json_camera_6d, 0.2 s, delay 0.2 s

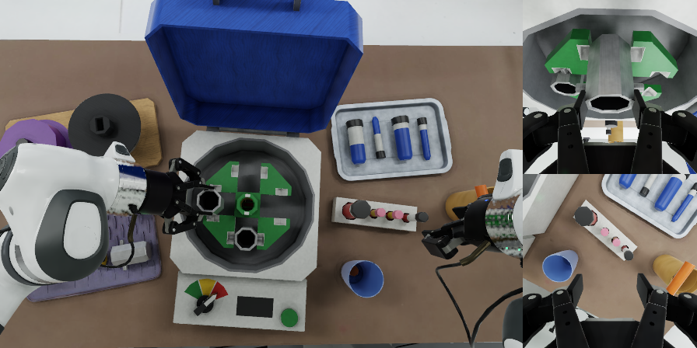R 315 88 580, -2 16 99, 83 -55 10, 67. L -109 54 674, 59 17 79, 5 -98 17, 49. Camera 851, 2 -16 -99
{"right": {"position": [0.315, 0.088, 0.580], "rotation": [-0.560, -0.820, 0.119, 0.828, -0.551, 0.103], "gripper": 0.067}, "left": {"position": [-0.109, 0.054, 0.674], "rotation": [-0.803, 0.060, 0.592, 0.052, -0.984, 0.170], "gripper": 0.049}}

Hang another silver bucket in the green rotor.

{"right": {"position": [0.315, 0.088, 0.580], "rotation": [-0.561, -0.819, 0.119, 0.828, -0.551, 0.104], "gripper": 0.067}, "left": {"position": [-0.107, 0.053, 0.691], "rotation": [-0.798, 0.045, 0.600, 0.069, -0.984, 0.166], "gripper": 0.008}}
